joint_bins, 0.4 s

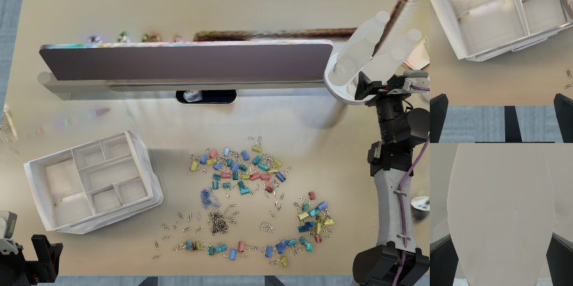R joints -15 136 119 17 -16 0, 688 -438 265, 100 4 2, 4 -100 1, 68. L joints 12 78 112 -84 8 9, 264 349 359, 65 -1 -76, 0 -100 1, 87. Camera 316 -3 1002, 24 -1 -97, 0 -100 1

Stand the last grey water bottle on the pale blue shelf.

126 115 106 136 126 128 198 128 128 128 128 128 128 254
